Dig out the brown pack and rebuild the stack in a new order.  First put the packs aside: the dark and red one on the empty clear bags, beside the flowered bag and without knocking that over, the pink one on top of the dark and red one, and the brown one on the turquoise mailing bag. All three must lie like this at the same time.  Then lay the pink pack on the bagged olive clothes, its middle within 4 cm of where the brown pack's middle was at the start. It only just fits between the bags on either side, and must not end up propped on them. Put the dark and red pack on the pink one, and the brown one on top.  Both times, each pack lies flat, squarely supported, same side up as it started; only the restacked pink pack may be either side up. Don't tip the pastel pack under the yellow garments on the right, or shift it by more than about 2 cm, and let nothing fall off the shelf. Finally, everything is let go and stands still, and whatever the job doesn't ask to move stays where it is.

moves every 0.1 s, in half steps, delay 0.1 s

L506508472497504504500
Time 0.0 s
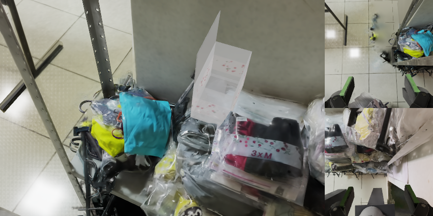C553 R593616289519588544592499462090e520605166 L382611408518586547592503460090e405553262

L514516444494508505500
L520522416491512509500
L521514422492512506500
L523512412492512506500
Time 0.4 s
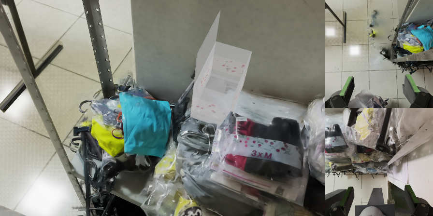C553 R593616289519588544592499462090e520605166 L382614403517588544591504458090e407554259

L526516406493514508500
L528520396489516510500
L525516416493514508500
L529516416493516508500
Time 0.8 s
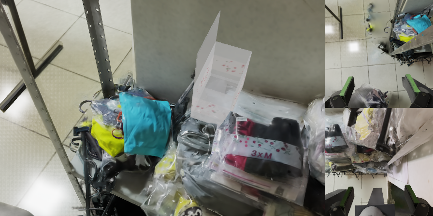C553 R593616289519588544592499462090e520605166 L385616392516590540589505454090e409557251

L536520412494518510500
L541524408492518511500
L552528408493522513500
L559530409493524513500
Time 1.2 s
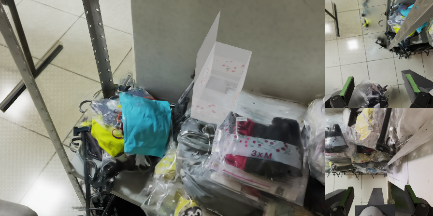C553 R593616289519588544592499462090e520605166 L390620382515592536585506448090e411563242

L559528418493524513500
L567530428495524512500
L572530434496526513500
L575532440497528513500
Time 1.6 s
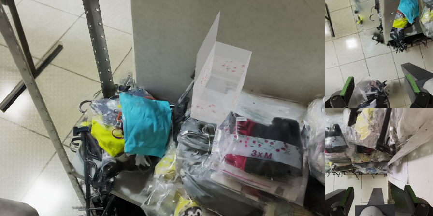C553 R593616289519588544592499462090e520605166 L399624372515594531579508439090e413569234

L580532446498528514500
L583532451498530514500
L589532455499530512500
L570522465500524509500
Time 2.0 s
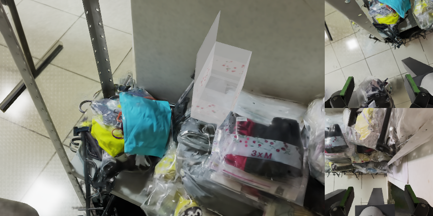C553 R593616289519588544592499462090e520605166 L410630366513595528570512430090e413575228

L572522466499526507500
L577522466499526507500
L588526462497530508500
L573520467498524505500
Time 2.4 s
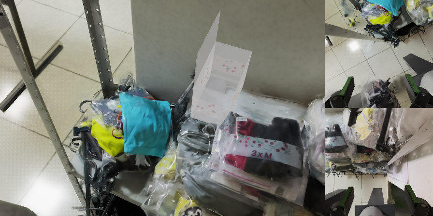C553 R593616289519588544592499462090e520605166 L420634363511596527561515422090e411580225

L577520466498524505500
L580522464498524505500
L588524462496526506500
L575520466498522505500e450524503
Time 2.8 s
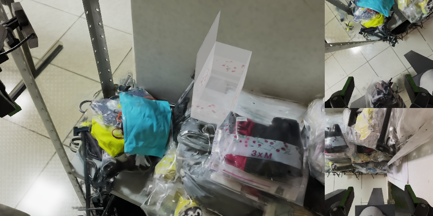C553 R593616289519588544592499462090e520605166 L430638360510596526551517415090e407583225

L568518470497518504500e449520506
L561514474497514504500
L554512475499512503500
L549510477499510503500
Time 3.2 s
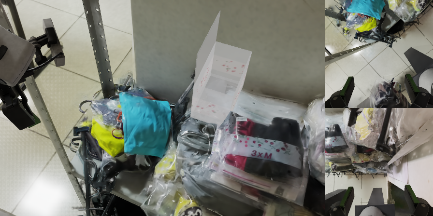C553 R593616289519588544592499462090e520605166 L439641357510597524541518411090e401585226

L542508481498508501500
L537506484
L534504487499504498500
L532504488500504500500
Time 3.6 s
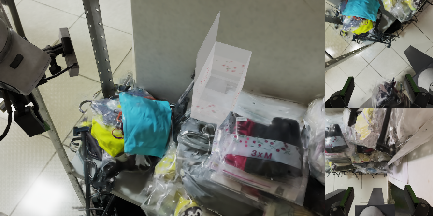C553 R593616289519588544592499462090e520605166 L443643355509597522536518409090e398585227

L532504488
L535504489500504500500
L529502492
L524500494
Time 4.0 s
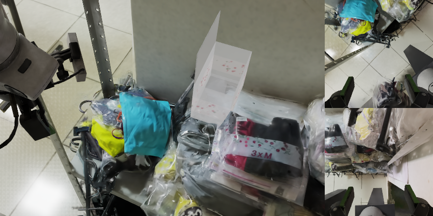C553 R593616289519588544592499462090e520605166 L446644354508597522534518408090e397585228

L518500495
L516498496e485504505
L516498496
L516498496
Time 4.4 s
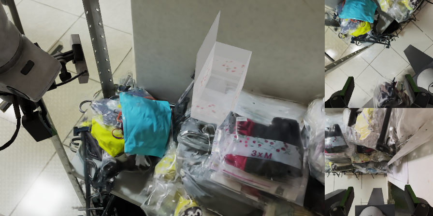C553 R593616289519588544592499462090e520605166 L447644354508597522533518407090e396585228

L514498497
L508498498
L504500498
hold
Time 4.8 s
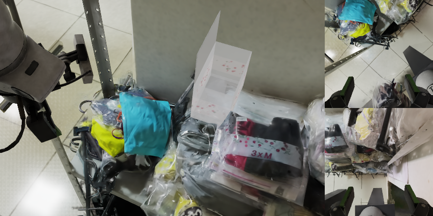C553 R593616289519588544592499462090e520605166 L449644354509597522533518407090e394585229

hold
L500500500e498500501
L501504502499500503500e489494510
L504508503499502507500e477484525
L505514506497502513500e463468546
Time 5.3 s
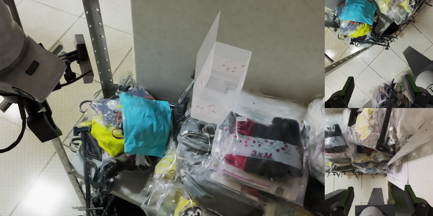C553 R593616289519588544592499462090e520605166 L449644353509597522534518408090e394584230

L508522512499504521500e449452571
L512526519499504525500e439436596
L520530526501506529500e438422621
L528530533506508533500e444410643
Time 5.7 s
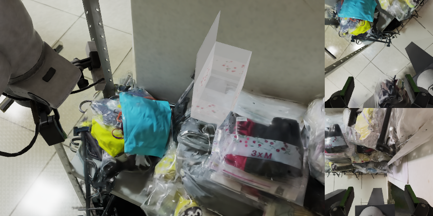C553 R593616289519588544592499462090e520605166 L451647354501597523531521407090e387581237

L536530540509510536500e457402663
L549528547515512537500e476396678
L563528553523514536500e499394689
L580526556529518535500e526396693
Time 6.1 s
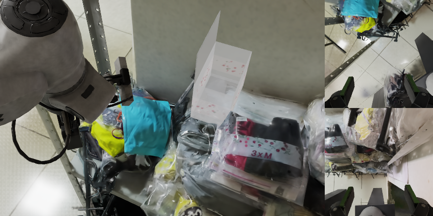C553 R593616289519588544592499462090e520605166 L457652357488595530522532408090e379571256

L596526557536522531500e555400692
L615526554542526526500e582406683
L634526547546530519500e608414669
L650524534549534513500e632422650
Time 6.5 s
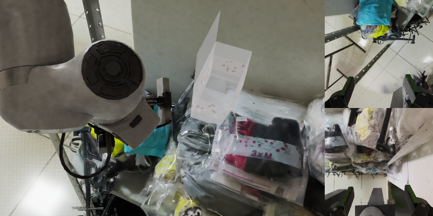C553 R593616289519588544592499462090e520605166 L471656362481585549507551414090e382559282

L663524520550540506500e649432626
L673522504551544499500e661442600
L676522489548548493500e667452572
L676522471544550489500e668462547
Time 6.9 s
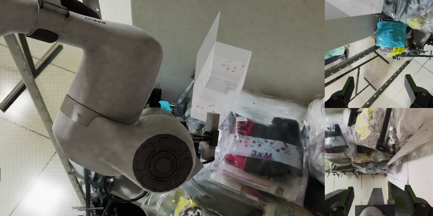C553 R593616289519588544592499462090e520605166 L495659361494570572490571430090e399550300

L671522458540550486500e662470523
L661522445535550485500e654478503
L648522438530550485500e641486487
L633522435524546486500e624490475
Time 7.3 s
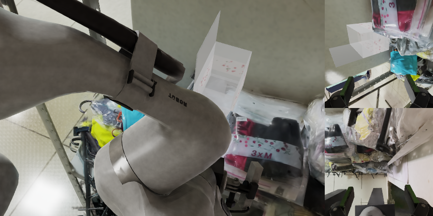C553 R593616289519588544592499462090e520605166 L520662351521554582482584449090e418546305

L613520440520542486500e605496469
L594516448516536487500e585498468
L573512463512528492500e566500471
L549508482509518495500e545502479
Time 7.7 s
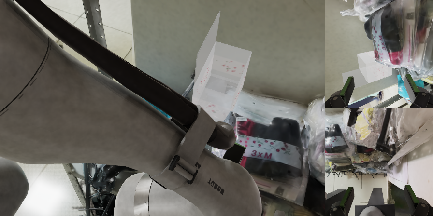C553 R593616289519588544592499462090e520605166 L536664338542544579480590461090e432545302

L531504500506510499500e528502488
L518500513504506500500
L512498519
L508498521
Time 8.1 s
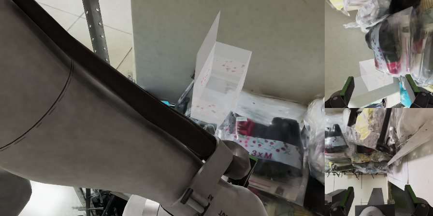C553 R593616289519588544592499462090e520605166 L540665335548541578480591464090e437545300

L507498519
L508498516
L506498512
L505500509
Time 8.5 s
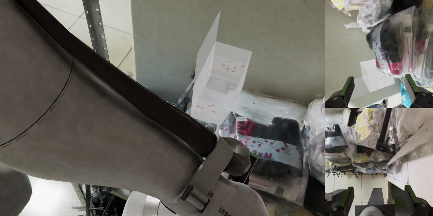C553 R593616289519588544592499462090e520605166 L540665336548541578480591465090e437545300

L502500504
hold
hold
hold
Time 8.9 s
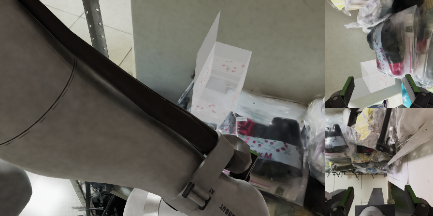C553 R593616289519588544592499462090e520605166 L541665337548540578480591465090e437545300

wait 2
L507522519489500510500
L514546536477500516500
L519564555468500521500
L521568568466498522500
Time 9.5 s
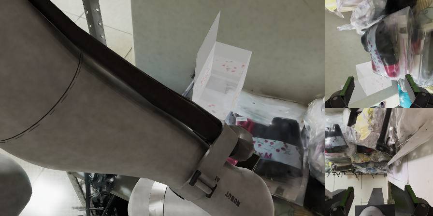C553 R593616289519588544592499462090e520605166 L542669338547548574475588459090e439545300

L517550556477498516500
L517546547480498514500
L515546535482500514500
L514548531482500514500
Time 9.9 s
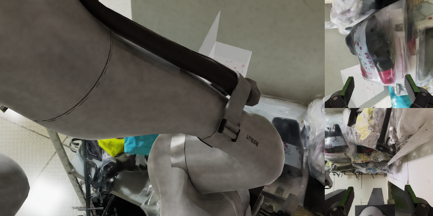C553 R593616289519588544592499462090e520605166 L544676346542562566468578447090e446547298

L512544532484498513500
L507532523489498510500
L504528516492496506500
L503528510494496505500
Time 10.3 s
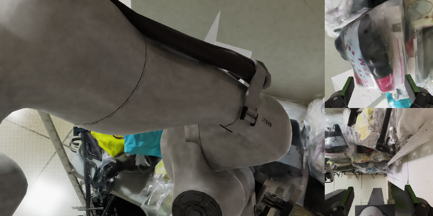C553 R593616289519588544592499462090e520605166 L546681350540569561463573443090e454548295

L498524505495494503500
L498524505496494502500
L496526502496494500500
L496528502495492498500
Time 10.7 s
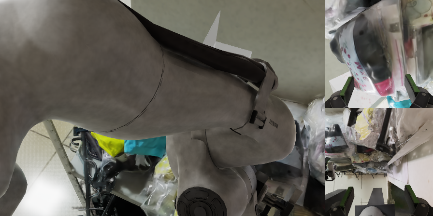C553 R593616289519588544592499462090e520605166 L547683351539570560460572443090e457550293

L496530500495492498500
L498526501496494497500
L499520498496494497500
L499516498496494496500
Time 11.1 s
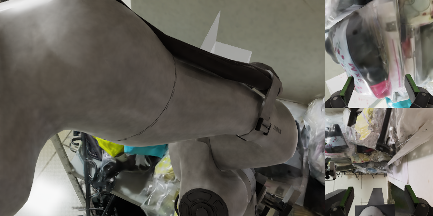C553 R593616289519588544592499462090e520605166 L546686351537570561460571442090e460551292

L499512498496494496500
L498510496496496496500
L498510496496496496500
L498510496496496497500
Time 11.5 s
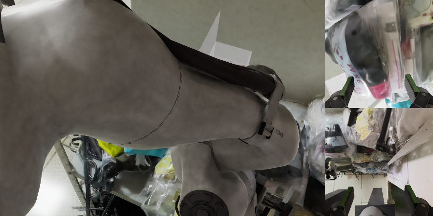C553 R593616289519588544592499462090e520605166 L546686351538570561461571442090e461551291

L497508499
L497506499
L497504499
L497504499
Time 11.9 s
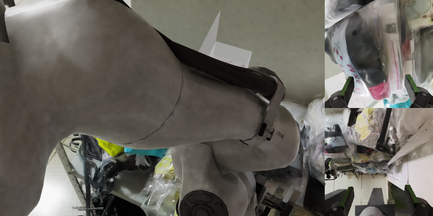C553 R593616289519588544592499462090e520605166 L546687351538570560463571440090e462552292

L497504499
L497502499
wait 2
L495502489
L491502478502500499500
L488502468504500498500
L485502461505500497500
L483500453507500496500
L480500447506500495500
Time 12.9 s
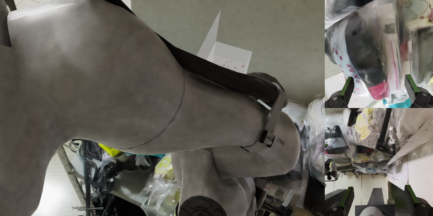C553 R593616289519588544592499462090e520605166 L546688349538570561463572441091e462552291

L478498453506500495500
L477498460
L478492471
L480488479504498498500
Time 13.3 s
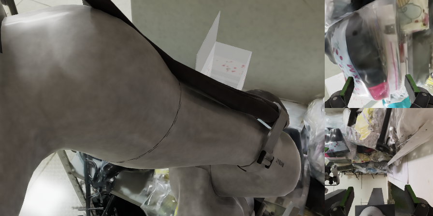C553 R593616289519588544592499462090e520605166 L546688345539567562464574443091e460551290

L483474484506498495500
L485462488510498493500
L487458487517498489500
L491454487522498486500
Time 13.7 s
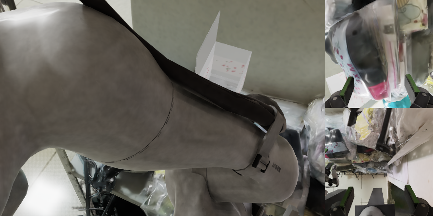C553 R593616289519588544592499462090e520605166 L545687344540566564465575445090e458550290

L494462483530500480500
L498470479537500475500
L500478478540500473500
L503482479542502472500
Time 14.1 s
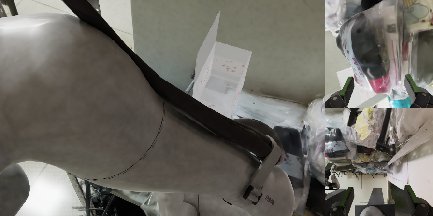C553 R593616289519588544592499462090e520605166 L544684342544554572472584454090e457550288

L506486481545502473500
L508486485546502472500
L508486489537502479500
L504486496524500486500
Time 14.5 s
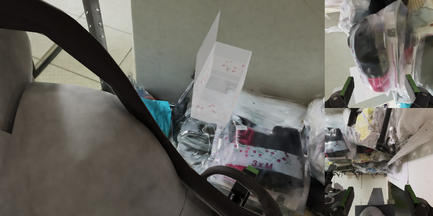C553 R593616289519588544592499462090e520605166 L544684339550535579481594470090e463553280

L504480503516498492500
L506472508510496493500
L505468506508496494500
L503468505508496494500
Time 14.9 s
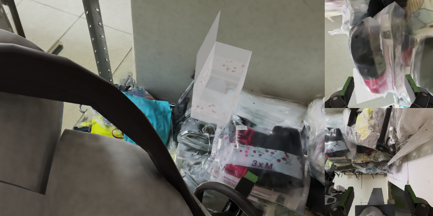C553 R593616289519588544592499462090e520605166 L545686338552530580484596475090e468557274

L501474502506496495500
L497480499
L497488499
L497492499
